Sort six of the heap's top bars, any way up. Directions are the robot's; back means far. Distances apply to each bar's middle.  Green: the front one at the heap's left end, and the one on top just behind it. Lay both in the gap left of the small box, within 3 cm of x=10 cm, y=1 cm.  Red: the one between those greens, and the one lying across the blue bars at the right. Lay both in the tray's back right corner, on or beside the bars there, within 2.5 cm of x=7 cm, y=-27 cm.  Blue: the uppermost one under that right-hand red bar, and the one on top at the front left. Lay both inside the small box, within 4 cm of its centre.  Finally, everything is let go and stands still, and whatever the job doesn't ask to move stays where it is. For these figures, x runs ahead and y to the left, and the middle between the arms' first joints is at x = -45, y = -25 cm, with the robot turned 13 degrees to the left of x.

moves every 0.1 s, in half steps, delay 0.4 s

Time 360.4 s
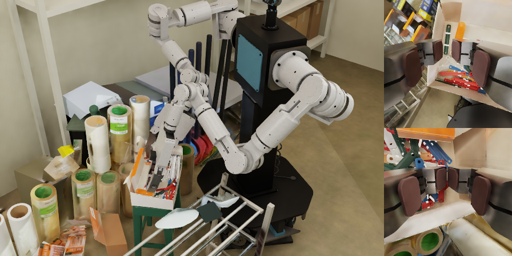C535 R454825659445583486417449520017e465697729 L460814591469594487490510599034e546755562

hold
hold
L500500500500500500510
hold
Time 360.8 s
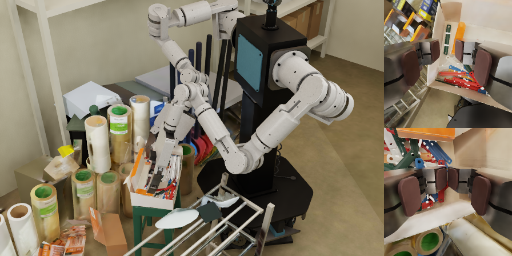C535 R454825659445583486417449520017e465697729 L460814591469594487490510599038e546755562

hold
L500500500500500500512
hold
hold
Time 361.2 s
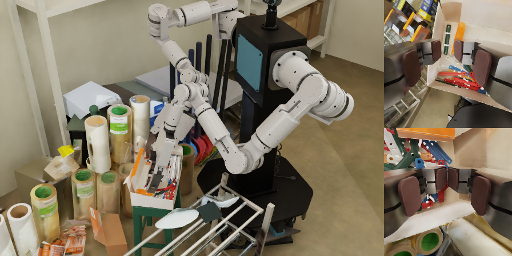C535 R454825659445583486417449520017e465697729 L460814591469594487490510599031e546755562

L502500501500500500511
hold
hold
L500500500500500500511
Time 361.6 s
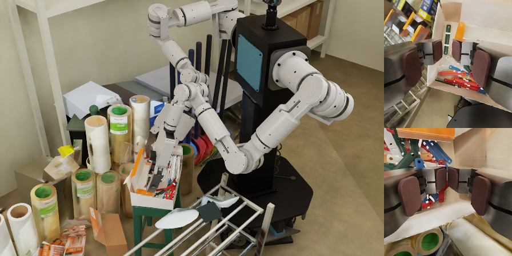C535 R454825659445583486417449520017e465697729 L460814591469594487490510599035e546755562

hold
R498500499
R496498501 L498500499500500500511
R496498501
